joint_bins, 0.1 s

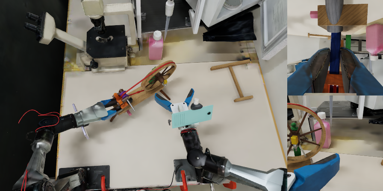R joints 65 53 -21 88 -56 73, 320 -163 196, 97 10 -23, 10 -100 -1, 134. L joints 15 78 -34 -73 61 79, 296 71 156, 36 -81 -45, 91 42 -3, 16. Camera 46 -24 984, 32 -1 -95, -7 -100 -1

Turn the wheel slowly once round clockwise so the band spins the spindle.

116 137 122 120 138 133 249 128 128 128 128 128 128 0
